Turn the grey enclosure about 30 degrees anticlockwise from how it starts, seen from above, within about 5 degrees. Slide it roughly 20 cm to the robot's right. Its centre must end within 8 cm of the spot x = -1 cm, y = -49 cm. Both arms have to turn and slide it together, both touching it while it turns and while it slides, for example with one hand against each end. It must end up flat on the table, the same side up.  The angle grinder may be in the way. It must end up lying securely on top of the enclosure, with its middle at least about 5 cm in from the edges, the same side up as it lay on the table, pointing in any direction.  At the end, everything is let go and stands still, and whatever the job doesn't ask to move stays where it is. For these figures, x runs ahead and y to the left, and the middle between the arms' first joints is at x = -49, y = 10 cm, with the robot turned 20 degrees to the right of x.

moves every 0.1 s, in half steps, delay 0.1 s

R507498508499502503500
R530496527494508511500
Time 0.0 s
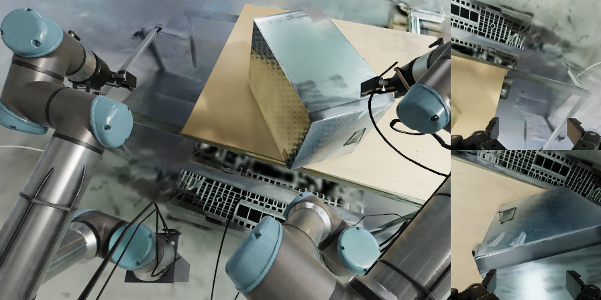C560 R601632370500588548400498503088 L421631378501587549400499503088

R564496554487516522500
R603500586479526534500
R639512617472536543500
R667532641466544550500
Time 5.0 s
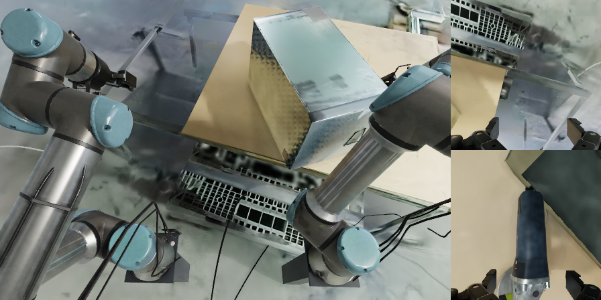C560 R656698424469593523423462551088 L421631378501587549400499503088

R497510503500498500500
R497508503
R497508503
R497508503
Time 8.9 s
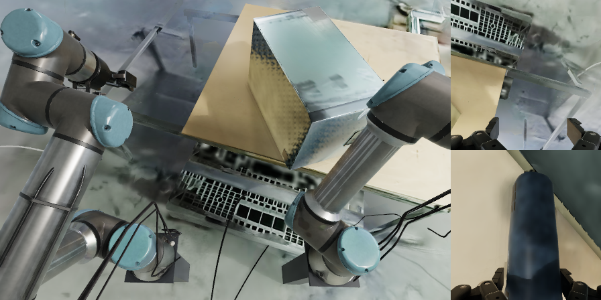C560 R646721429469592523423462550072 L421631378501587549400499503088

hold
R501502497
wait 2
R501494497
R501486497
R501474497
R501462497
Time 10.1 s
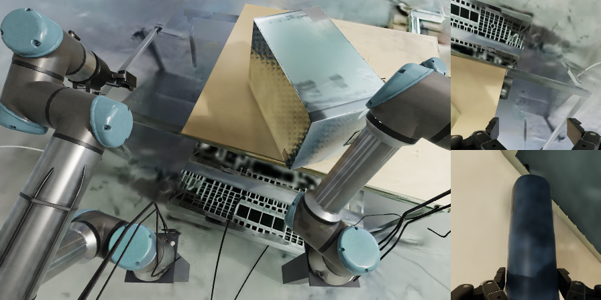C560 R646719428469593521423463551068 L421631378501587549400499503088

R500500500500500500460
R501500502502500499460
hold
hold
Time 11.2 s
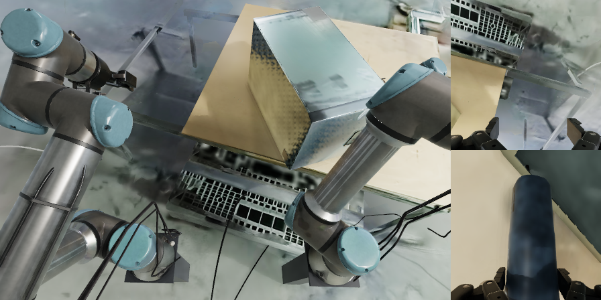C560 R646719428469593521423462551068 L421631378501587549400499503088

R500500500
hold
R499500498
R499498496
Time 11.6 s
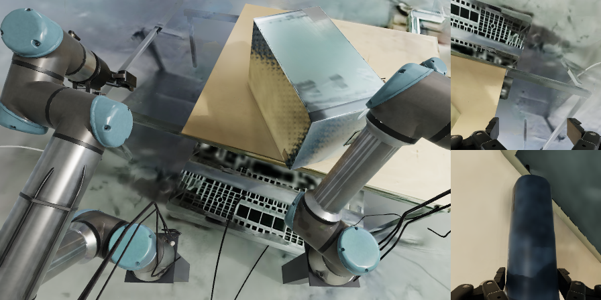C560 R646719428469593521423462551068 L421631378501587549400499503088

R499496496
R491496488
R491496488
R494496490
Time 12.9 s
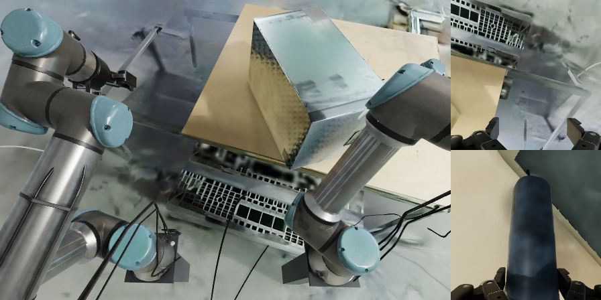C560 R645719427469593521423462551068 L421631378501587549400499503088

R502496499500500500520
R502496499500500500506
hold
hold
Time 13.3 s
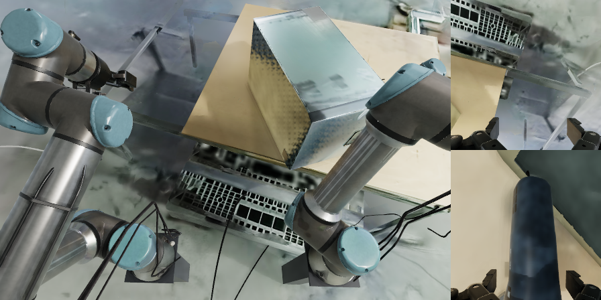C560 R645719427469593521423462551087 L421631378501587549400499503088

hold
hold
hold
hold
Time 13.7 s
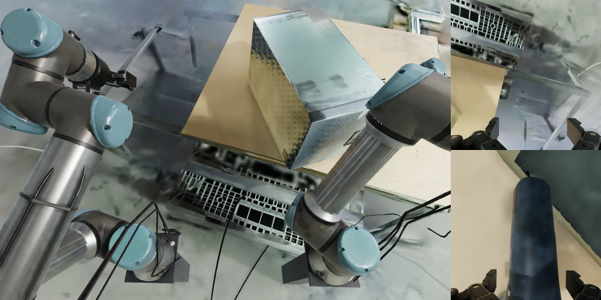C560 R645719427469593521423462551087 L421631378501587549400499503088

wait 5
R499504503
R500504504
R500506506502500499500
R500506506
R499506509
R499506509
R497508508502500499500
R498508507
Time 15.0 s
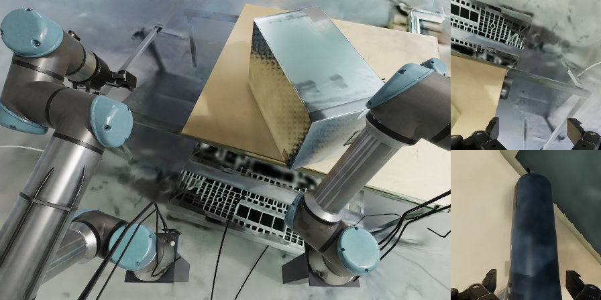C560 R646719428469593522422462551087 L421631378501587549400499503088

R498508507
R498510505
R497510503
R497512503
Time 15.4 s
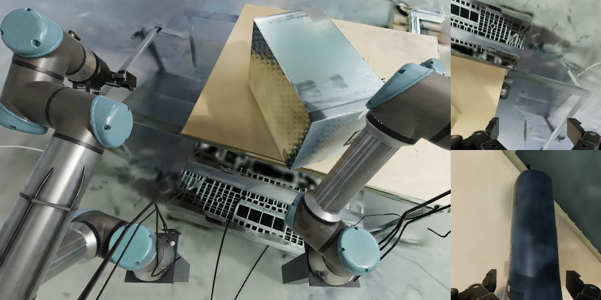C560 R646719429470593522422463551087 L421631378501587549400499503088

R497510503
R497510503
R497508503
R496506501
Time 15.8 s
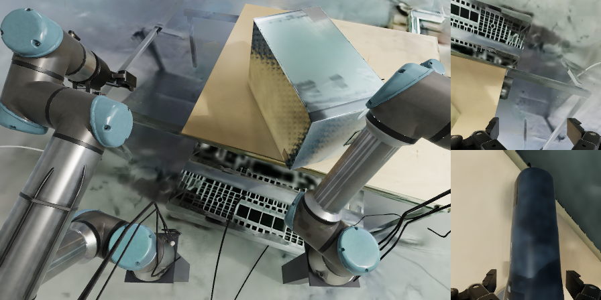C560 R646720429470593522422463551087 L421631378501587549400499503088

R496504501
R496502501
R496502501
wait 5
R502500499500500500460
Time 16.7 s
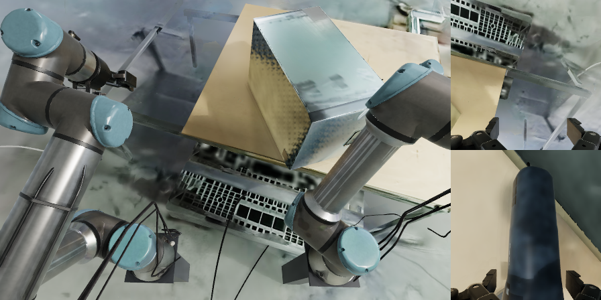C560 R645721429470593522422462551087 L421631378501587549400499503088

R502500499500500500460
R502500499500500500460
hold
R502500499500500500460
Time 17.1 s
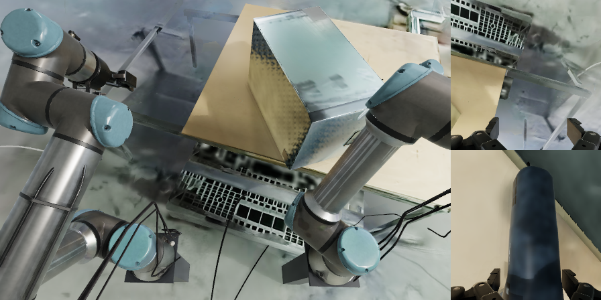C560 R645721429470593522422462551080 L421631378501587549400499503088

R502500499500500500460
R502500499500500500460
R502500499500500500460
hold
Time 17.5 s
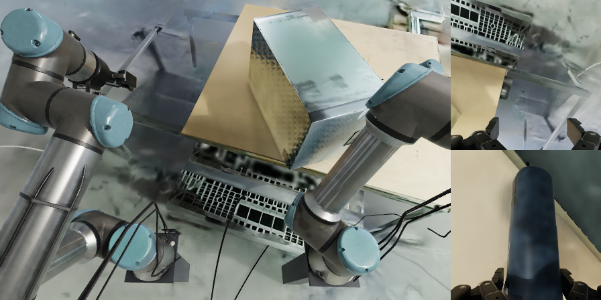C560 R645721429469593522422462550072 L421631378501587549400499503088

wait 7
R503500501
R503498503
R506498504
R507496506
R510496509
R511498513
R513498516
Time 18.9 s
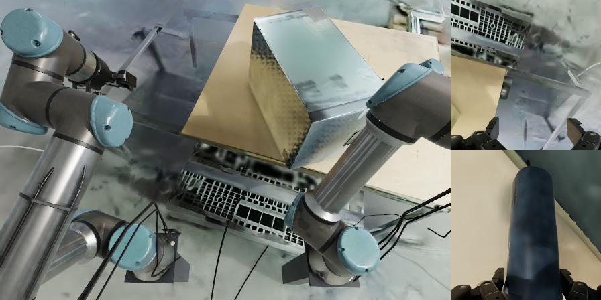C560 R646721430469593522422462550072 L421631378501587549400499503088

R500500500
hold
R493500492
R487500484
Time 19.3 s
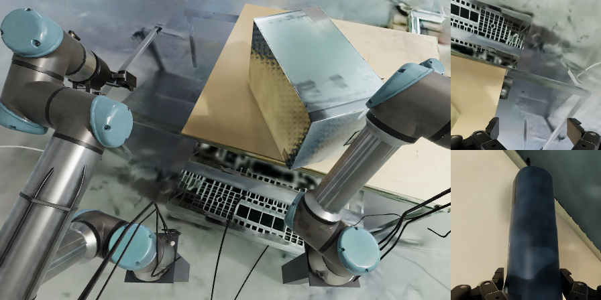C560 R646720430469593522422462551072 L421631378501587549400499503088

R487498484
R488494485503500497490
R489492489
R491490495505500496490
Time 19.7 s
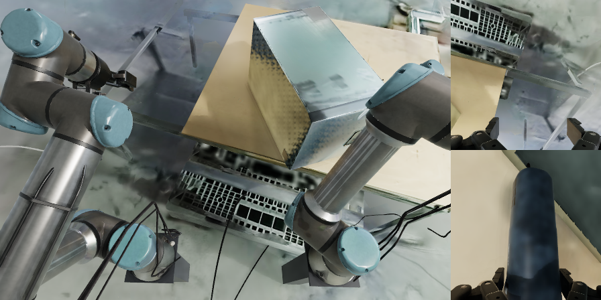C560 R645720428470593523422462550071 L421631378501587549400499503088

R495486498507500495490
R496484501507500495490
R500484506507500495490
R504484509506500498490
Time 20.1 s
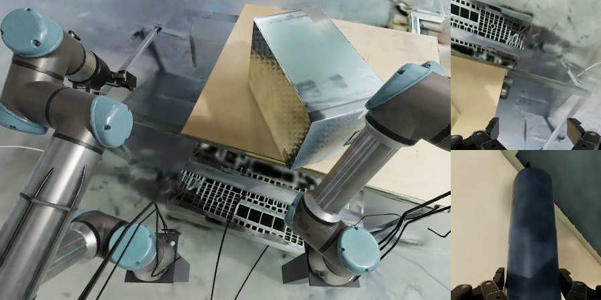C560 R644720427471593523422463550070 L421631378501587549400499503088

R508484514
R508484516
R513484521
R514488525
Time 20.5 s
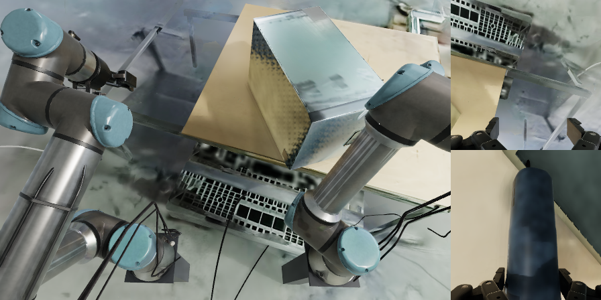C560 R645719428472593525421463549070 L421631378501587549400499503088

R517490528
R518490529
R514490525
R514490525
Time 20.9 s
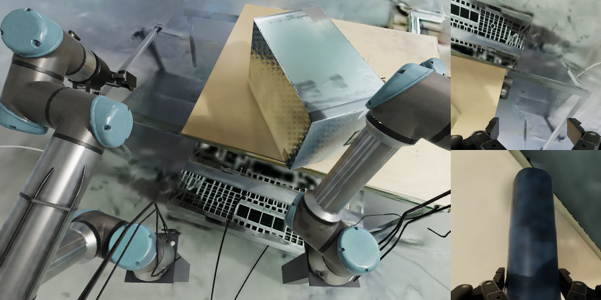C560 R647718430472593525421463549070 L421631378501587549400499503088

R514490525
R514490525
R511490523
R511490522
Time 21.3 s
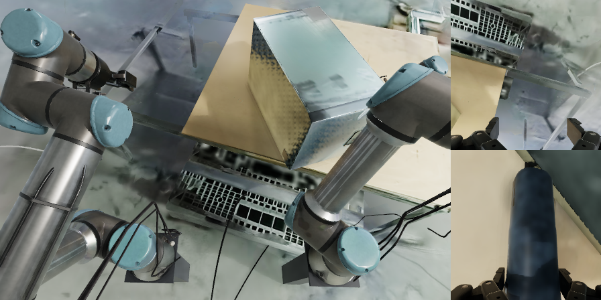C560 R649718433472593525421463549070 L421631378501587549400499503088

R508488520
R507488519
R507486519
R505486517
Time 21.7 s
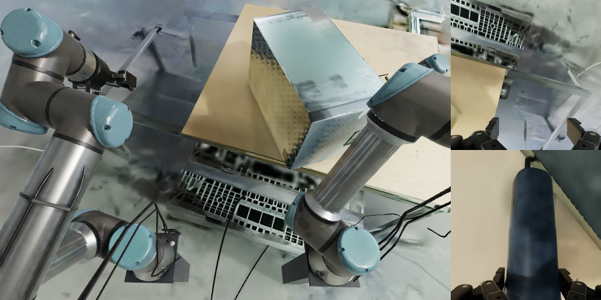C560 R651718434472593525421463549070 L421631378501587549400499503088

R505486517
R504488516
R507480519500500500490
R509474522499500503490
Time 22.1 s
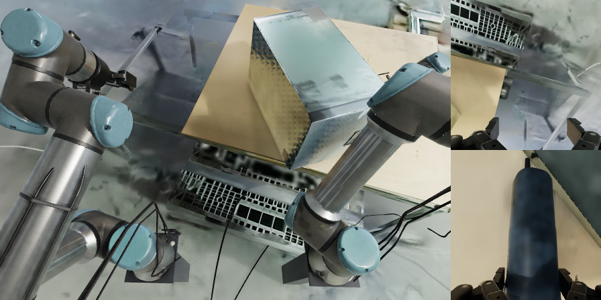C560 R652717436472593525421463549070 L421631378501587549400499503088

R508474520
R506478515
R503484512
R499488509
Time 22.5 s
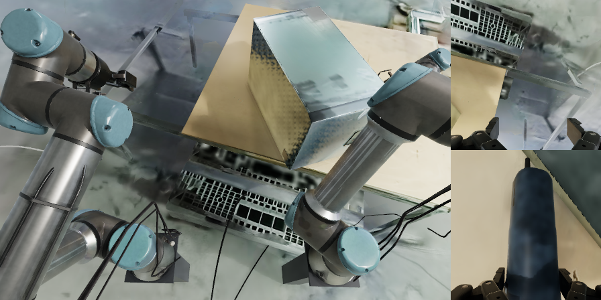C560 R653715437471593524422463550070 L421631378501587549400499503088

R498492507
R497492508
R496494506
R496494506
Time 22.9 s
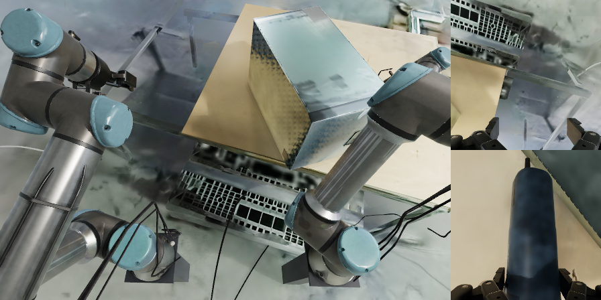C560 R653714438471593524422463550070 L421631378501587549400499503088

R497496503
hold
hold
hold
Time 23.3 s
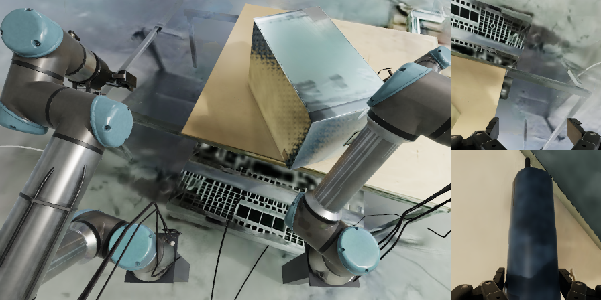C560 R653714438471592524422462550070 L421631378501587549400499503088

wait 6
R512500493
R523496489
R533494487
R541490484
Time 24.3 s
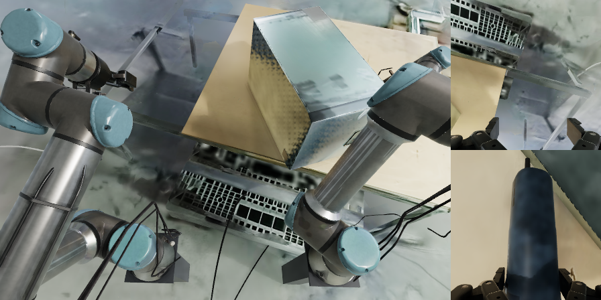C560 R653713438471592524422462549070 L421631378501587549400499503088

R534490489
R535492484
R536494482
R538494476
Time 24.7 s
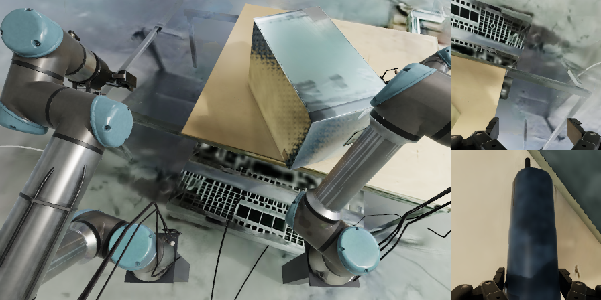C560 R657712436471593524422462550069 L421631378501587549400499503088

R539494474
R541492473
R541490473
R543490472
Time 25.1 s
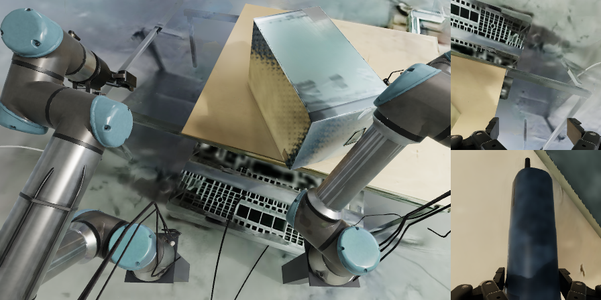C560 R662712433471593524422462550069 L421631378501587549400499503088

R534492478
R533494474
R530496473
R531496469
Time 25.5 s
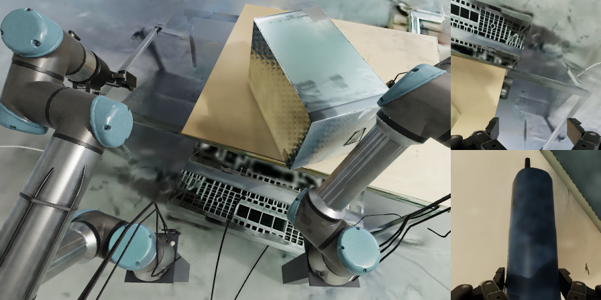C560 R666711430471592524422462550069 L421631378501587549400499503088

R531498464
R530500460
R531500460
R531500460
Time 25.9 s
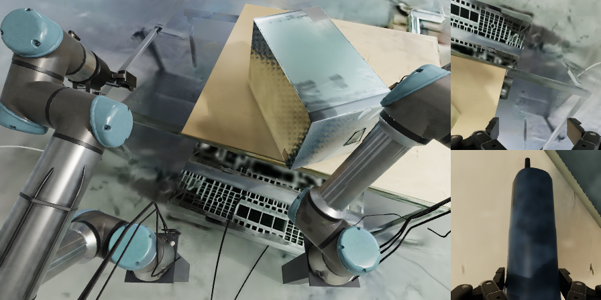C560 R670711426471593525422462549069 L421631378501587549400499503088

R525500466
R525500466
R524500467
R527500464
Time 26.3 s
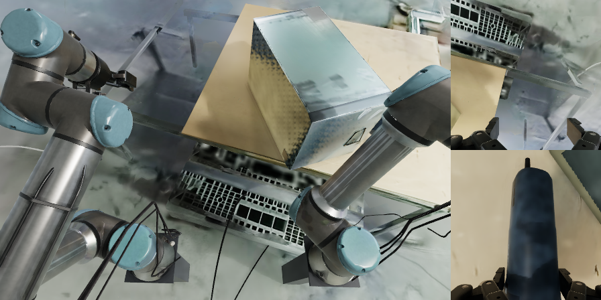C560 R673711422471593525422462549069 L421631378501587549400499503088

R528500461498500501490
R527500459
R529500459
R529500459
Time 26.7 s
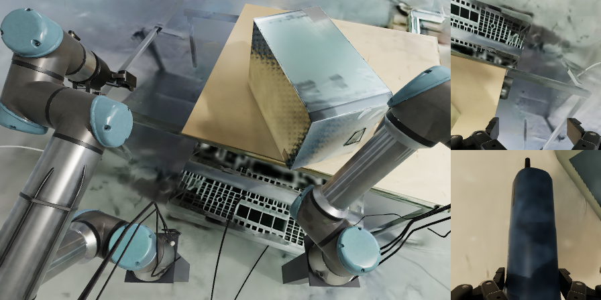C560 R677711417471593524422462550069 L421631378501587549400499503088

R523500465
R523500465
R523500465
R524500463
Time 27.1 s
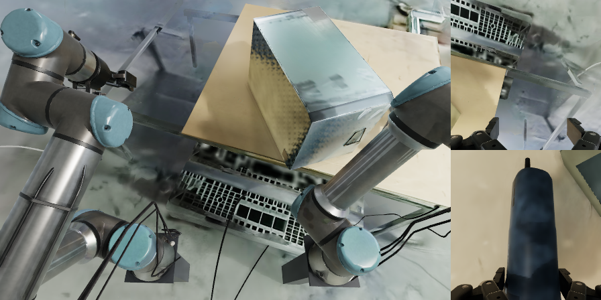C560 R680711413471593524422463550069 L421631378501587549400499503088

R528500461
R527500459
R529502459
R529502459
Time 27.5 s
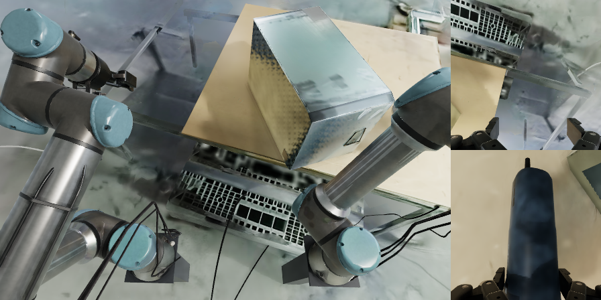C560 R683711409471593524422463550069 L421631378501587549400499503088

R523502465
R523500465
R523500465
R524500463
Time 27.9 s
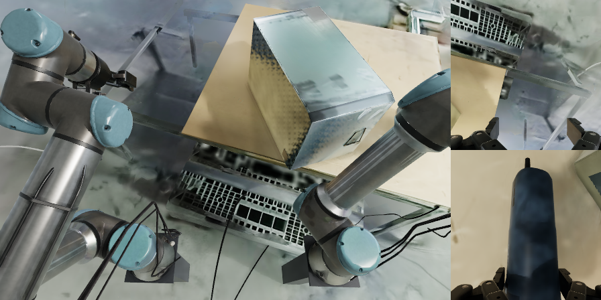C560 R686711404471593524422463550069 L421631378501587549400499503088

R528500461
R527502459
R529502459
R529502459499500503490
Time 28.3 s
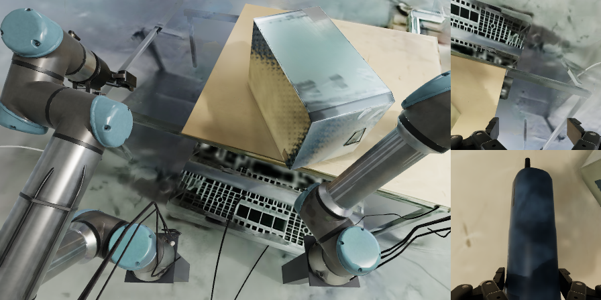C560 R689711399471593524422463550069 L421631378501587549400499503088

R523500465
R523500465
R525500466
R527500464
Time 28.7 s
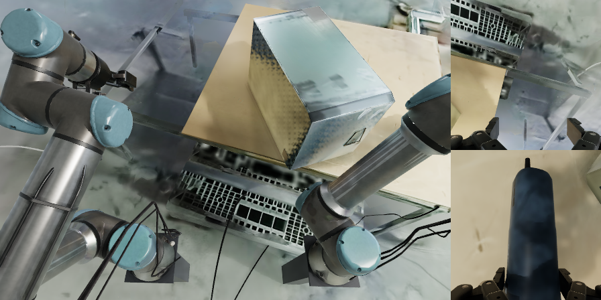C560 R692711395470593523422462550069 L421631378501587549400499503088

R528500461
R530500460
R530500460
R528500461
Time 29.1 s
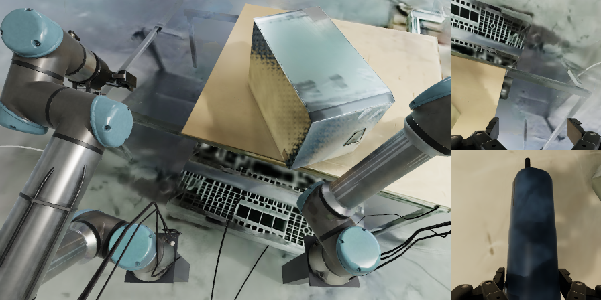C560 R695711390470592523422462550069 L421631378501587549400499503088

R524500467
R521504472
R516510476
R513516480
